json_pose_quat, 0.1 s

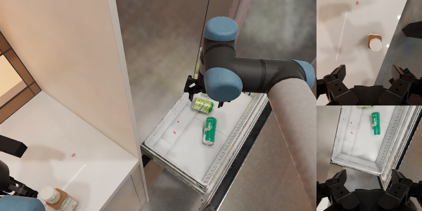R 409 -320 504, -4 -3 -100, -65 -76 5, 85. L 324 258 560, -1 2 -100, -65 -76 -1, 85. Camera 70 -8 1152, 50 -21 -84, -39 -92 0
{"right": {"position": [0.409, -0.320, 0.504], "rotation": [0.020, 0.937, -0.347, -0.015], "gripper": 0.085}, "left": {"position": [0.324, 0.258, 0.560], "rotation": [0.008, -0.938, 0.348, 0.008], "gripper": 0.085}}

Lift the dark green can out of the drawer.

{"right": {"position": [0.466, -0.378, 0.413], "rotation": [0.033, 0.940, -0.339, -0.036]}}
